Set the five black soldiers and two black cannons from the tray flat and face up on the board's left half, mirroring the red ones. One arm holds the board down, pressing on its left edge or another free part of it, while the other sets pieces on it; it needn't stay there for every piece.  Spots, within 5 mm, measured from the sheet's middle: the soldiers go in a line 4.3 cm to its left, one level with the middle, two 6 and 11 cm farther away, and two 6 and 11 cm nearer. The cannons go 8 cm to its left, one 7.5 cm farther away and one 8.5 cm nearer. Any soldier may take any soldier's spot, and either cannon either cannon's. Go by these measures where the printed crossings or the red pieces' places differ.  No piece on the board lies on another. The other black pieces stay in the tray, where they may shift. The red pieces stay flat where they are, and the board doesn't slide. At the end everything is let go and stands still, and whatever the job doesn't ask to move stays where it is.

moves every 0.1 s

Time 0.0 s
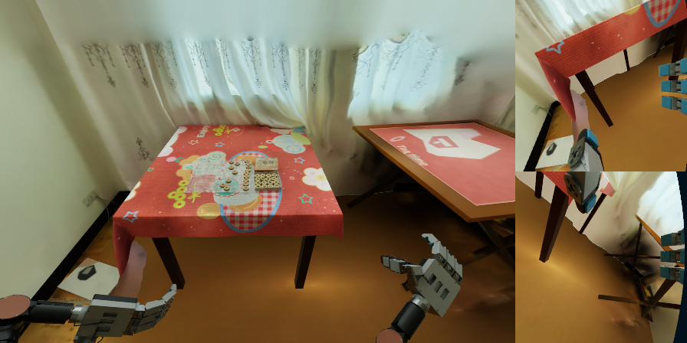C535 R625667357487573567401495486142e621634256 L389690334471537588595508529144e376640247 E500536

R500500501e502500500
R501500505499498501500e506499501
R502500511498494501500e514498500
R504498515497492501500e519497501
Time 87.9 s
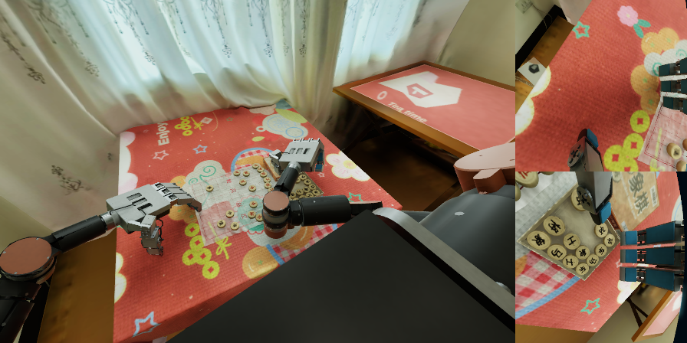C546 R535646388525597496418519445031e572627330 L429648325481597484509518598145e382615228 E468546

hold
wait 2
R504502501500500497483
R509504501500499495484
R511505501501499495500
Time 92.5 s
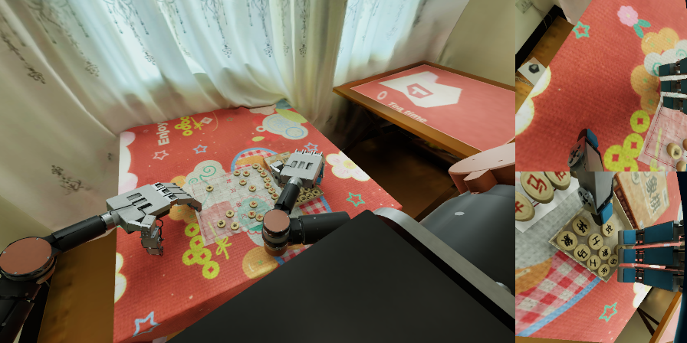C546 R533649379517599501416515447023e572631320 L429648325481597484509518598145e382615228 E468546

R500497500
R500498500
hold
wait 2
R501502500
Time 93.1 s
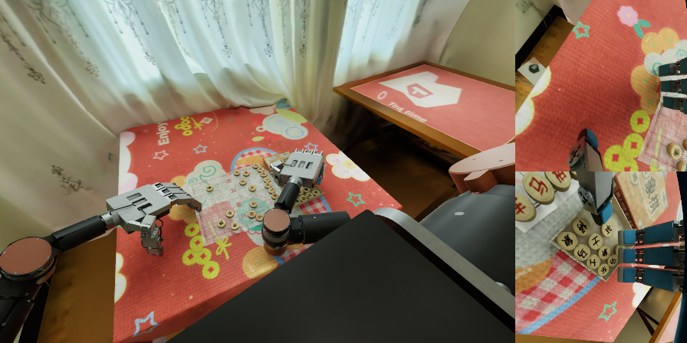C546 R533649379516599501416515447023e572631320 L429648325481597484509518598145e382615228 E468546

R502505500500500501500
R502507500499500502500
R502507500
R501506500
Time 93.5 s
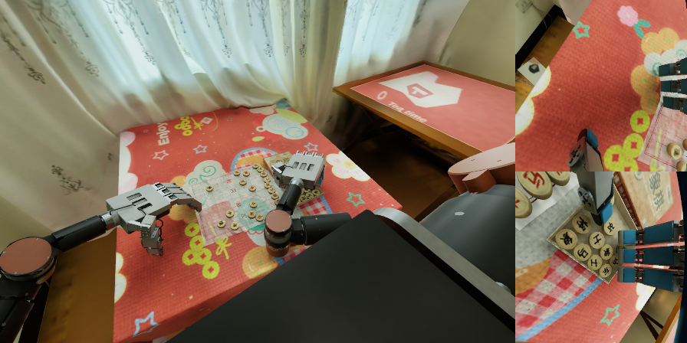C546 R534652379515599501416513447023e573632319 L429648325481597484509518598145e382615228 E468546

R500505500
R501503500
R502502501
R501502501
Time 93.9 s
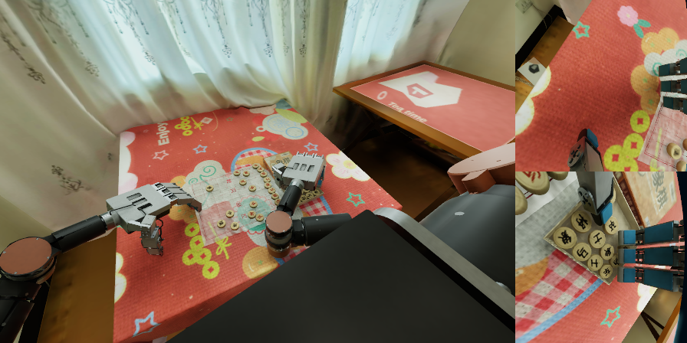C546 R535653379515599501416513447023e574632319 L429648325481597484509518598145e382615228 E468546

hold
R500500500500500500489
R500500500500500500489
hold
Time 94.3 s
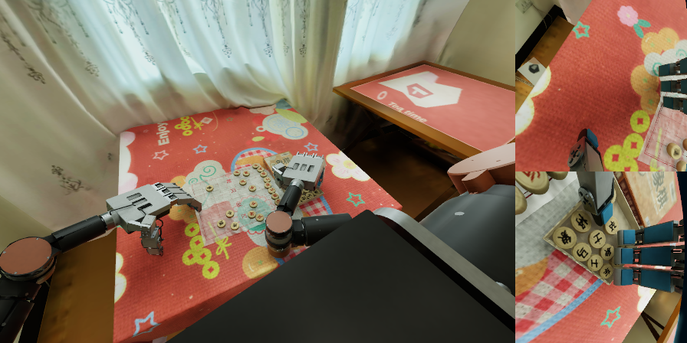C546 R535653379515599501416513447014e574632319 L429648325481597484509518598145e382615228 E468546

hold
hold
R500498500
R500496500
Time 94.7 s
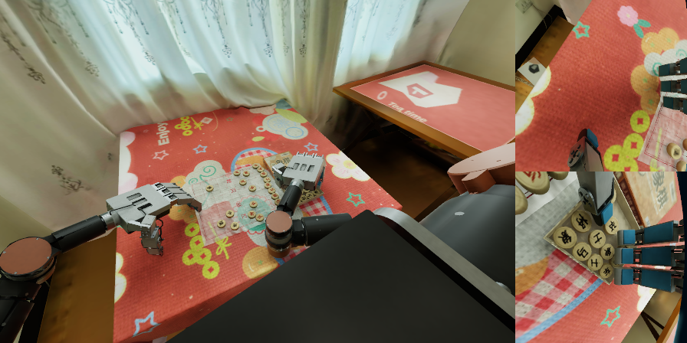C546 R535652379515599500416513447015e574632319 L429648325481597484509518598145e382615228 E468546

R500493500
R500489500
R500488500
R500489501
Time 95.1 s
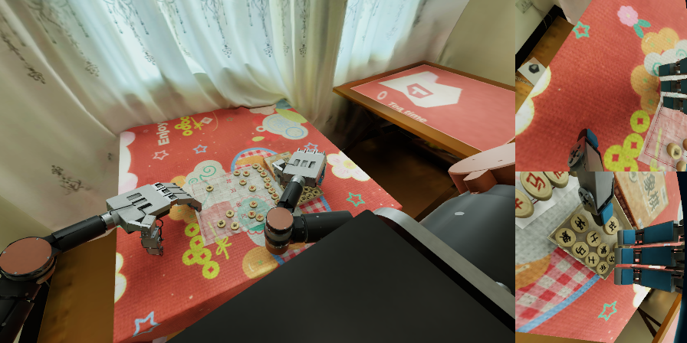C546 R535649379515599500416513447015e573632320 L429648325481597484509518598145e382615228 E468546

R500489501
R500488500
R499493500
Re500502496
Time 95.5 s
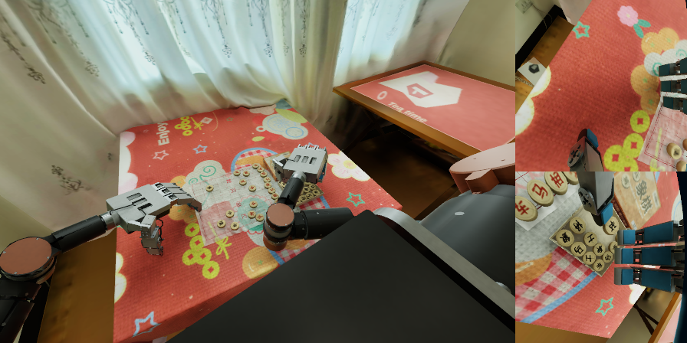C546 R535644379515599501416513447015e572631322 L429648325481597484509518598145e382615228 E468546

Re501503495
hold
hold
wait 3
R491500501500496500500e499500500
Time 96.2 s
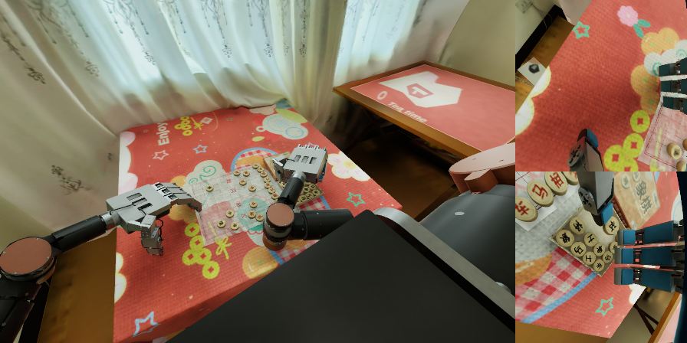C546 R534644379515599501417513446015e571631321 L429648325481597484509518598145e382615228 E468546

R464501500500488500500e491497500
R434501497501480500500e481492500
R413500490501473500500e475489499
R404501480500470500500e473487498
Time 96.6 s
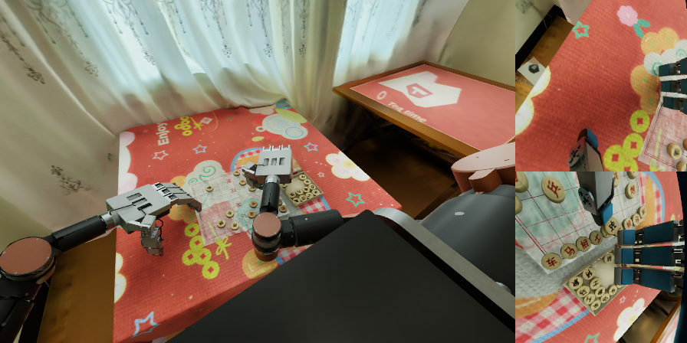C546 R502645376513599506440513421015e563627320 L429648325481597484509518598145e382615228 E468546

R407503472500471500500e473486497
R420503468500474500500e476487497
R440503471500480500500e481489497
R466502482500489500500e488493498
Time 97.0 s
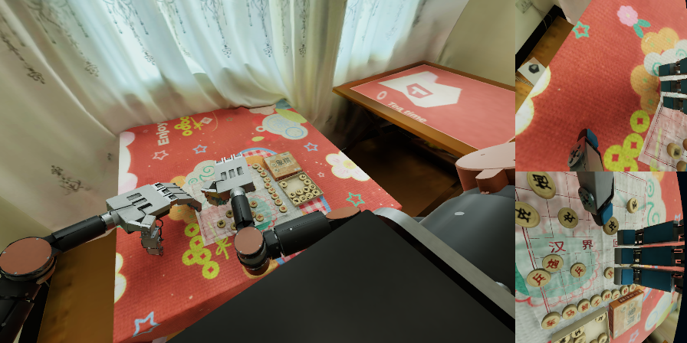C546 R471647364510599510471512405015e554622319 L428648325481597484509518598145e382615228 E468546

R488500494500496499500e495497499
R498499499
hold
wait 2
R500506501
